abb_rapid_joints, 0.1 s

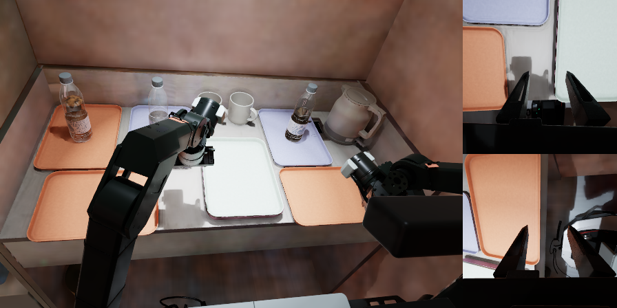R joints 24 98 -54 44 -26 115, 239 -293 132, 28 -37 -89, -96 -3 -28, 49. L joints -30 115 -87 37 8 -29, 387 149 146, 47 -3 -88, 3 -100 5, 49. Camera -123 189 719, 68 -18 -71, -11 -98 14
T_ROB_R: MoveAbsJ [24.4,98.5,-54.2,43.5,-25.9,115.4], vmax, fine, tool0;
T_ROB_R: g_MoveTo 49.4;
T_ROB_L: MoveAbsJ [-30.5,114.7,-86.5,36.8,8.4,-28.6], vmax, fine, tool0;
T_ROB_L: g_MoveTo 48.8;

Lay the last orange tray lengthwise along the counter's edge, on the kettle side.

T_ROB_R: MoveAbsJ [24.3,98.3,-54.5,43.7,-25.9,115.5], vmax, fine, tool0;
T_ROB_R: g_MoveTo 50.4;
T_ROB_L: MoveAbsJ [-30.1,113.5,-86.4,37.6,7.9,-28.6], vmax, fine, tool0;
T_ROB_L: g_MoveTo 49.6;
